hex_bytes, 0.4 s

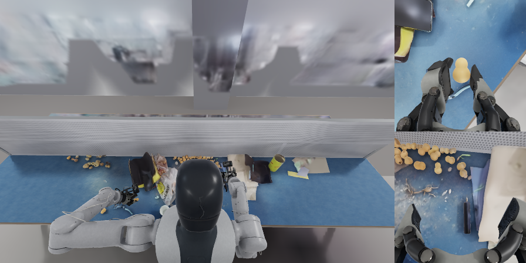R 229 1089 559, -14 57 81, 99 2 15, 121. L -461 1173 364, 40 89 23, 49 0 -87, 24. Camera 1295, 0 75 67, 100 0 0

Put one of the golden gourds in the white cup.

8008008008008008000009DDA018B866E7F6B0AE32
